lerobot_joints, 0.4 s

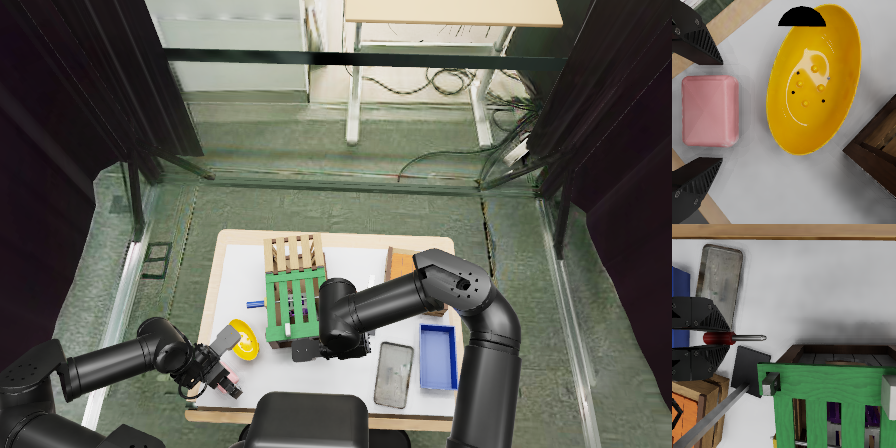R joints -102 -15 119 -118 -106 71 -27, 318 -90 155, 20 -18 -96, 97 15 18, 15. L joints -63 72 -102 -119 90 54 27, 236 284 9, 1 0 -100, -64 -77 0, 101. Camera 65 -44 1292, 47 2 -88, 4 -100 0
{"right_j1.pos": -102.3, "right_j2.pos": -14.9, "right_j3.pos": 118.9, "right_j4.pos": -117.9, "right_j5.pos": -106.4, "right_j6.pos": 70.7, "right_j7.pos": -27.0, "right_grip.pos": 14, "left_j1.pos": -63.2, "left_j2.pos": 72.4, "left_j3.pos": -102.4, "left_j4.pos": -118.7, "left_j5.pos": 89.8, "left_j6.pos": 53.9, "left_j7.pos": 27.1, "left_grip.pos": 93}

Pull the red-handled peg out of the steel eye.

{"right_j1.pos": -96.2, "right_j2.pos": -12.1, "right_j3.pos": 120.9, "right_j4.pos": -112.8, "right_j5.pos": -102.8, "right_j6.pos": 69.3, "right_j7.pos": -22.2, "right_grip.pos": 0, "left_j1.pos": -63.2, "left_j2.pos": 72.4, "left_j3.pos": -102.4, "left_j4.pos": -118.7, "left_j5.pos": 89.8, "left_j6.pos": 53.9, "left_j7.pos": 27.1, "left_grip.pos": 93}
